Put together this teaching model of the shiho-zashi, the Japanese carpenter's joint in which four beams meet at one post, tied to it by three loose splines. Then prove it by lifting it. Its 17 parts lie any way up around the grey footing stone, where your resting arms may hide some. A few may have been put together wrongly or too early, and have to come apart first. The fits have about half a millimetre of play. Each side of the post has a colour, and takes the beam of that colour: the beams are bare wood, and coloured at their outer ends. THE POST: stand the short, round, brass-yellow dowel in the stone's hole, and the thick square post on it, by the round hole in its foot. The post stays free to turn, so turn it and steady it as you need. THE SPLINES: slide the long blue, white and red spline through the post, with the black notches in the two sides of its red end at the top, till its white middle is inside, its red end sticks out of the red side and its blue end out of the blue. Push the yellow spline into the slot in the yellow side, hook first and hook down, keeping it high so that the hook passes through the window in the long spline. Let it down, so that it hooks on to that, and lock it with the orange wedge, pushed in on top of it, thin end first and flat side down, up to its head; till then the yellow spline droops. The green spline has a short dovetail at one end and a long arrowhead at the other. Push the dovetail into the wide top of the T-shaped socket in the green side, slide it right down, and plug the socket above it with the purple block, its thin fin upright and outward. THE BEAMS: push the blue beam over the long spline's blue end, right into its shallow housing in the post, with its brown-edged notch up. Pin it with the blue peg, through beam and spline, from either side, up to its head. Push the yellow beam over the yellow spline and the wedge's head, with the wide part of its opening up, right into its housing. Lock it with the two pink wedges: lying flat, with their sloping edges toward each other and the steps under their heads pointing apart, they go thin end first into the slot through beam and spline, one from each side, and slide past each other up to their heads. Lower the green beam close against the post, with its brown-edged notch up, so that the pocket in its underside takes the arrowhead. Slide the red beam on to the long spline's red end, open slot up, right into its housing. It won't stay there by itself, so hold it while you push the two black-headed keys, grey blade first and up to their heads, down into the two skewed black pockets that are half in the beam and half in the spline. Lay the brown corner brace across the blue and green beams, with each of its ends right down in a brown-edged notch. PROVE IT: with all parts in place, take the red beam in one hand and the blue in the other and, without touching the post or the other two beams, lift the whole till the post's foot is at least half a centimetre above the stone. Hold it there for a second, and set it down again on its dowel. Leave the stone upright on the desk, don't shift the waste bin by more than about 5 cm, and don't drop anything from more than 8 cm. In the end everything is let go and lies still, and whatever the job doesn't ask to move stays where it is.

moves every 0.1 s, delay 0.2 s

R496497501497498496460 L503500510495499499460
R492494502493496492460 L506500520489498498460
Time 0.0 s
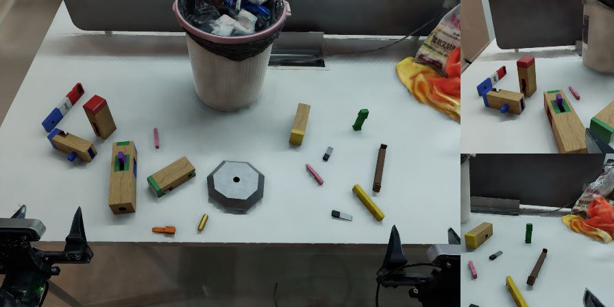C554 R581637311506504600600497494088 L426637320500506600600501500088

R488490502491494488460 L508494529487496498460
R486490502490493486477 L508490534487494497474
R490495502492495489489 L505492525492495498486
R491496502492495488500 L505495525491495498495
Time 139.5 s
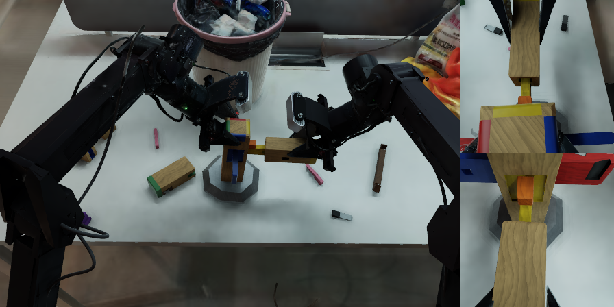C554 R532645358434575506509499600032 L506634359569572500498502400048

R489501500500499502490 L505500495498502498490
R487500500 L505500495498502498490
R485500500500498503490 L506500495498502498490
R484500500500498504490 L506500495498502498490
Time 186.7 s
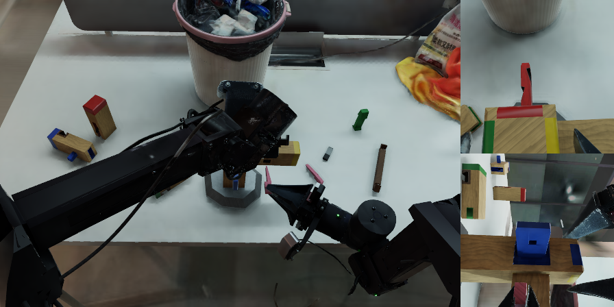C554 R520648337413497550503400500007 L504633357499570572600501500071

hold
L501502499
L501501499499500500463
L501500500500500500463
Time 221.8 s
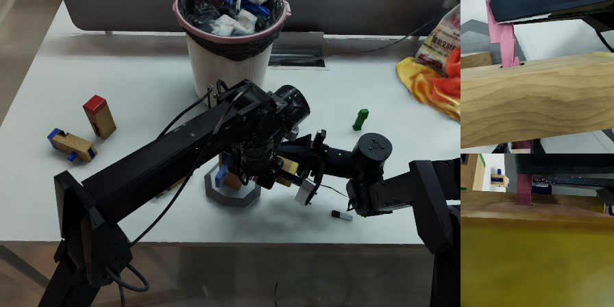C554 R523647361403498523502400499007 L515648341510598520588501452012

R492502486500492499493 L503499505
R492502486500492499493 L503499505
R493502489499493499493 L503499505
R495502492499493499493 L503499505501500498490
R496501494499494499493 L503499505
R495501491499494500493 L503499504500501499490
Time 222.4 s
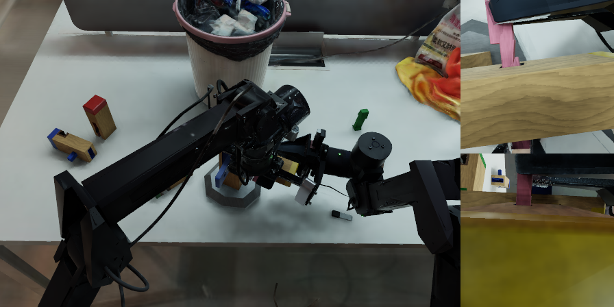C554 R523647361402498522502400499007 L515648341510598520588501452012

R494502488500494500493 L503499504
R493501487500494500493 L503500504499501500490
R492501486500494500493 L503500504
R492501484500494500493 L503499505500501499490
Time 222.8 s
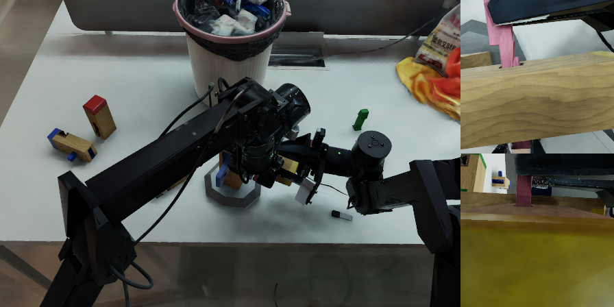C554 R523647361402498522502400500007 L515648342509598518588501452012

R491501482500493499493 L503499505499501499490
R490501483500492499493 L503500505
R490501483501492499493 L503500505
R490501483501491499493 L503500505
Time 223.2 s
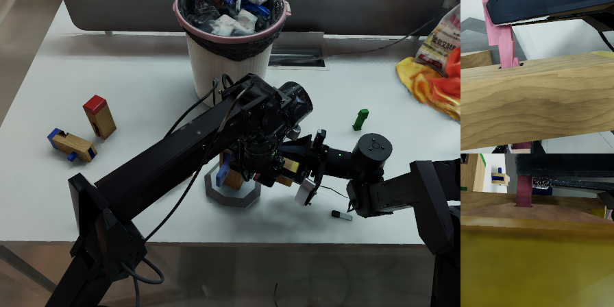C554 R523648361403498524502400501007 L515648342507598516587501451012

R490501483501491499493 L503500505
R490501483500491500493 L503500505502499498490
R490501483500491500493 L503500505
R490501484500491500493 L503500506502499498490
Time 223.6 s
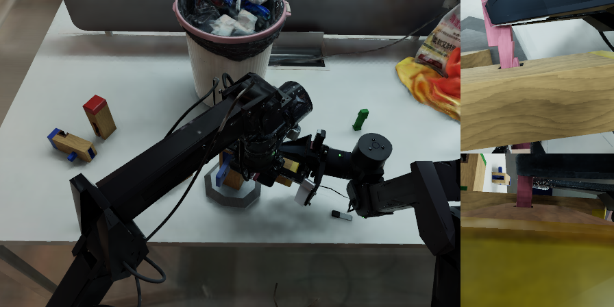C554 R523648361403498524502400500007 L515648342507599516587501451012

R491501484500491499493 L503500506502499498490
R491501484500491499493 L503500506502499498490
R491501484500491499493 L504500506502499498490
R491501484500491500493 L504499506502499497490
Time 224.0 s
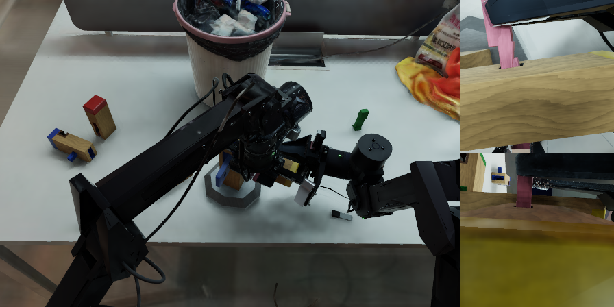C554 R523648361403498524502400500007 L515648342507599516587501451012

R490501484500491500493 L503499506502499498490
R491501484500491500493 L504500506502499498490
R491501484500491499493 L503500506
R491501484500491499493 L503500506502499497490
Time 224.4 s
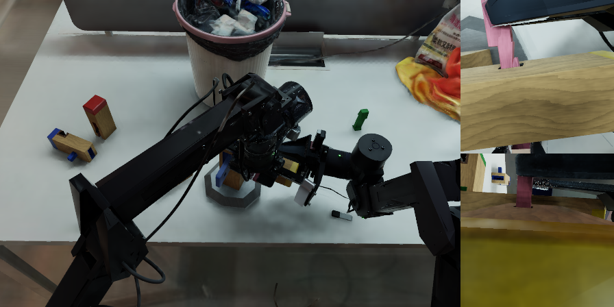C554 R523648360403498524502400500007 L515648341507599516587501451012

R493501489500492499493 L504500506502500498490
R495501492500493499493 L504500506
R496501494500494499493 L504500506
R495501491500494500493 L504500505501500498490
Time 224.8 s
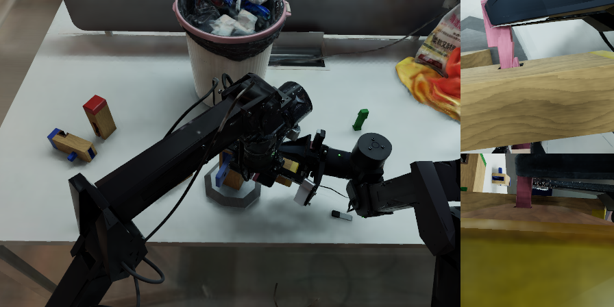C554 R523647361403498524502400500007 L515648342507598516587501451012

R494501489500494500493 L504500505500501499490
R494501487500494500493 L504500505
R493501486501494500493 L503500505
R492501485500494500493 L503500505
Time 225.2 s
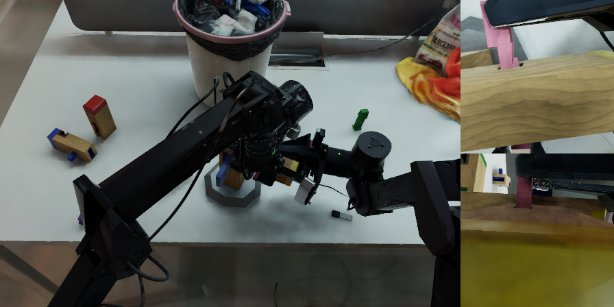C554 R523648361403499523502400500007 L515648342506599515587502451012

R492501484500493499493 L504500506501501499490
R491501483500493499493 L504500506
R490501482500492499493 L504500506
R490501482500492500494 L504500506
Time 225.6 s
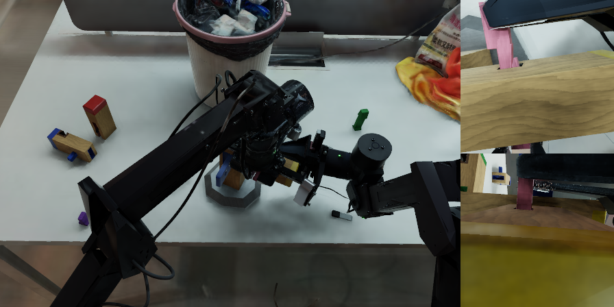C554 R523648360403498525502400500007 L515648342506599514586502450012

R490501482500491500493 L504500507
R490501482500491500493 L504500507
R490501483500491499493 L504500507
R490501483500491499493 L504500507
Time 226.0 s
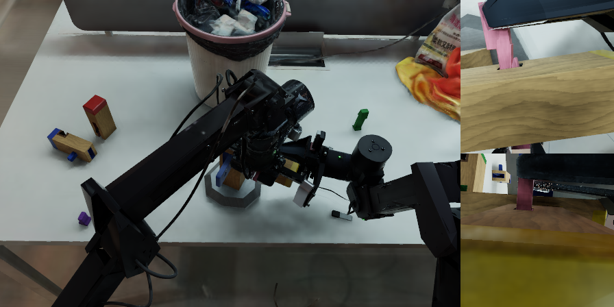C554 R523648360404498526502400500007 L515648342505599513586502449012

R490501483500490499493 L504500507
R490501483500490500493 L504500507
R490501483500490500493 L504500507
R491501483500491500493 L504500507
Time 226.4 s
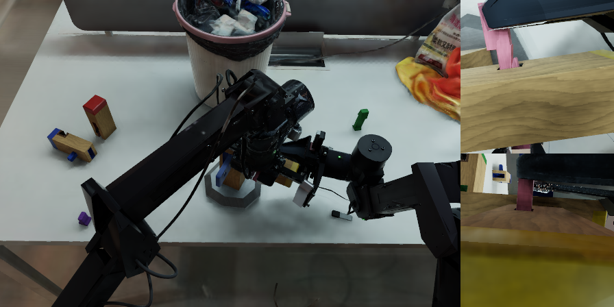C554 R523648360403499526501400500007 L515648342505599513586502449012

R491501483500491500493 L504500507
R491501483500491500493 L504500507
R491501484500491499494 L504500507
R491501484500491499494 L504500507
